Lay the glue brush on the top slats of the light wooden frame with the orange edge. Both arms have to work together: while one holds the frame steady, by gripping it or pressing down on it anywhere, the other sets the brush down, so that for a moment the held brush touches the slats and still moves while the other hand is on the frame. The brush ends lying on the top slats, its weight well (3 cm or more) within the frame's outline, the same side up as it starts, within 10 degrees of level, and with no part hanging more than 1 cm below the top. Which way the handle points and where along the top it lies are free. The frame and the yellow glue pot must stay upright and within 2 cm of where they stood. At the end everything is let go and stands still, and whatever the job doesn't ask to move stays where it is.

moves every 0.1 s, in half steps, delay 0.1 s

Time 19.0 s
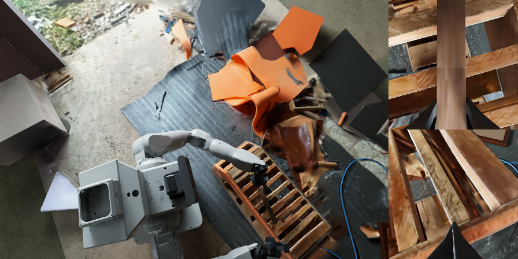C570 R630839195582555515518500402000e483825154 L603839277517590461407502464028e500816345

R498504501 L496518493
L500516500
L502516501
L501518502e493512481
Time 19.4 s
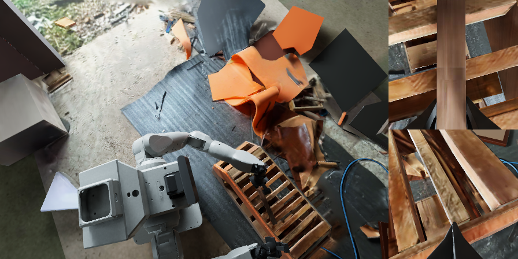C570 R630839195582555515518500402000e483825154 L603841275516590460406501465028e499818342

L500500500
L500500500
R498504499
hold
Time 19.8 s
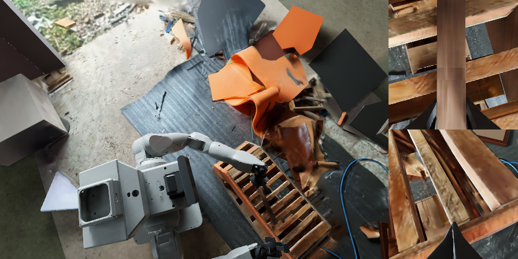C570 R630839195582555515518500402000e483825154 L603841275516590459406501465028e499818340

R498504499 L505504505
R498504499 L510504509
R498504499 L508504508
R498504499 L509504511
R498504501 L511504511
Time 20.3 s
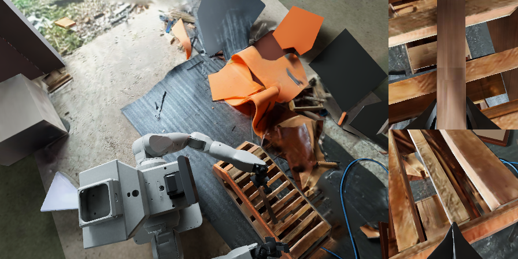C570 R630839195582555515518500402000e483825154 L604841276516590459406501465028e500818341

R498504499 L510504509
L506504508
L503504505
R498504499 L501504504
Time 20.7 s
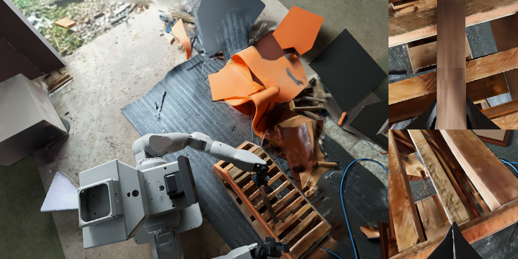C570 R630839195582555515518500402000e483825154 L605841277516590459406501465028e500817341

R498504499 L501504502
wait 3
R498504499
hold
R498504501 L500502500501500498515
L500502500501500498515
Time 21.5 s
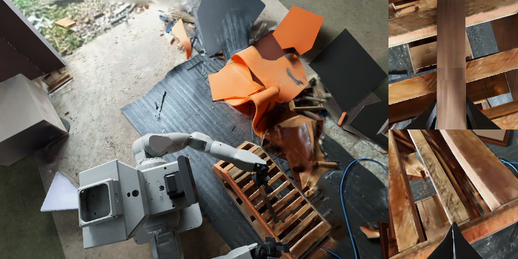C570 R630839195582555515518500402000e483825154 L606841277516590460406501465028e500817340

R498504499 L498500499500500500513
R498504499 L495494495
L499494498
L501494498
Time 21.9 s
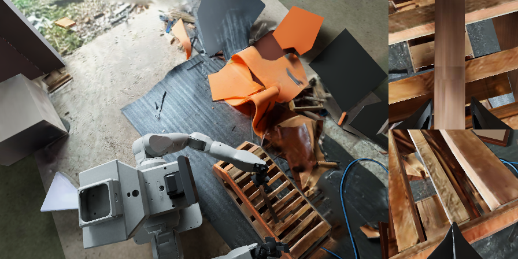C570 R630839195582555515518500402000e483825154 L606842277517590460407502464041e500818340

L501494498
R498494499 L500494500498500499513
R498484499 L500492500498500499513
R496458499 L496470501499500498513
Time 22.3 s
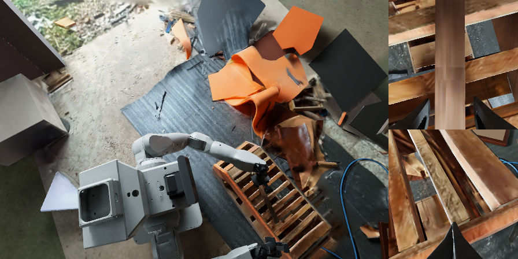C570 R630839195582556515517500402000e483825153 L606842277517590460407501464052e500817341

R496432499e514480471 L496442501498500493508
R488410499e511474461 L490414506495500482505
R484390491498500493500 L489398511491500473500
R492422492498500493500 L489440509495500482500e478514504
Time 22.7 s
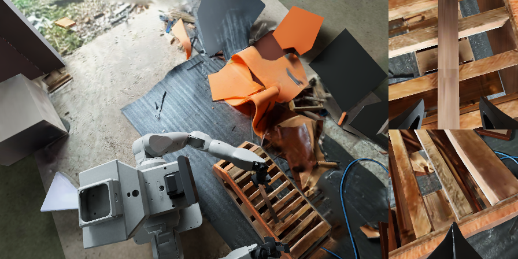C570 R625828194580559514517500401000e483823150 L604825277527586456407511465059e499817343

R501462504502498494500e504490487 L491492504e487512494
R503488505e503492488 L494514498
R504484499 L494506490
R509478496500502494500 L499500496
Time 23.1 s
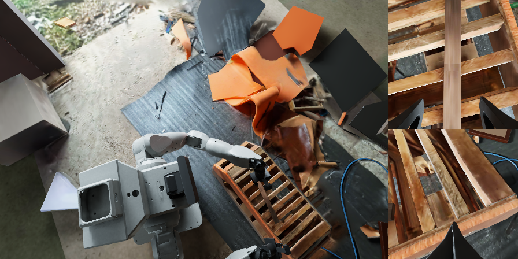C570 R624827196579559516519501402000e483821148 L603824279529585456407513464059e496819344

R509476496500502492500
R507480498
R504490499
R504492501
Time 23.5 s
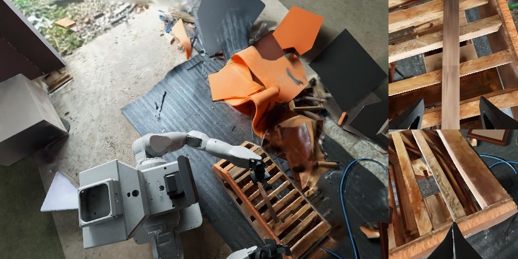C570 R625825195580558515518501402000e483821148 L603824278528585456407512464059e496819344

R502496501
hold
hold
hold
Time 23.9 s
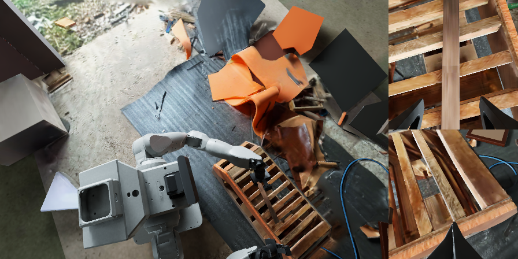C570 R625825195581557515518500402000e483821148 L603824278528585456407512464059e496819343

hold
hold
hold
hold
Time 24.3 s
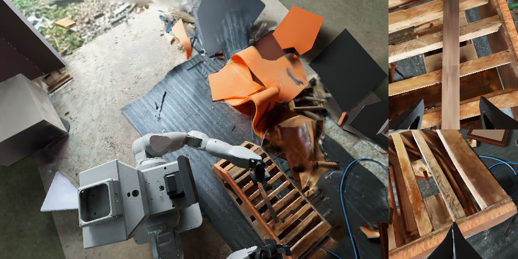C570 R625825195581557515518500402000e483821148 L603824278528585456407512465059e496819343

hold
hold
hold
hold
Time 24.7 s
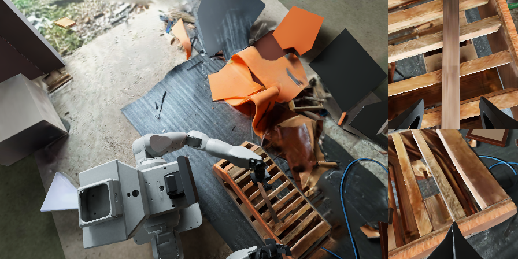C570 R625825195581557515518500402000e483821148 L603824278528585456407512465059e496819343

done
